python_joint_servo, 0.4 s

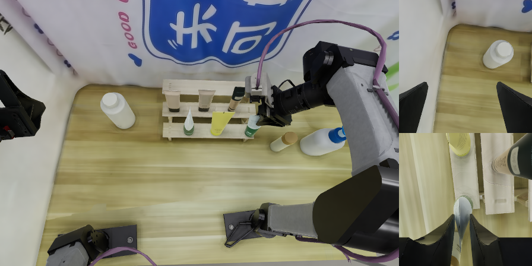R joints -17 93 77 -80 -36 -96, 275 -237 149, 9 59 -80, 98 -20 -4, 18. L joints 15 58 76 -52 14 9, 275 271 315, 83 -1 -55, -1 -100 1, 87. Camera 85 -20 663, 31 -9 -95, -11 -99 6
right.servo_j([-0.297, 1.629, 1.347, -1.399, -0.634, -1.681])
right.gripper.move(0.018)
left.servo_j([0.269, 1.021, 1.318, -0.904, 0.239, 0.149])
left.gripper.move(0.087)

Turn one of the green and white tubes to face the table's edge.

right.servo_j([-0.288, 1.651, 1.336, -1.393, -0.682, -1.804])
right.gripper.move(0.000)
